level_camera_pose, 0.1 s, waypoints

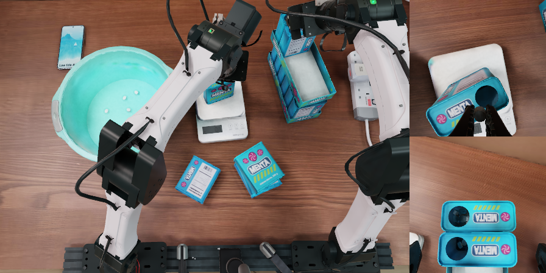R 222 663 491, -17 80 57, 96 1 28, 88. L 35 737 398, 7 94 34, 99 -2 -13, 8. Camera 903, -2 95 30, 100 2 0
R555666373483580557596501528088 L509684350507594534599498487008

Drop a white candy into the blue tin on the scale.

R555666373483580558596500529088 L511687350505594534599500487000
